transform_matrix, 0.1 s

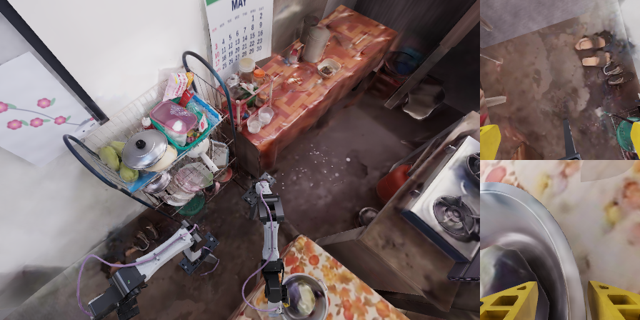R -431 128 -147, -68 29 -68, 64 68 -36, 36. L 43 500 110, 17 45 -88, 95 -31 2, 94. Camera -207 154 1080, 29 -31 -90, -74 -68 0
right matrix: -0.357 0.641 -0.679 -0.431 0.675 0.680 0.287 0.128 0.645 -0.357 -0.676 -0.147; gripper: 0.036
left matrix: 0.261 0.951 0.165 0.043 0.837 -0.308 0.453 0.500 0.481 0.020 -0.876 0.110; gripper: 0.094

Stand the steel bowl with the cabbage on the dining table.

right matrix: -0.356 0.656 -0.666 -0.396 0.673 0.674 0.304 0.125 0.648 -0.340 -0.681 -0.091; gripper: 0.037
left matrix: 0.262 0.951 0.165 0.043 0.836 -0.309 0.452 0.500 0.481 0.019 -0.876 0.111
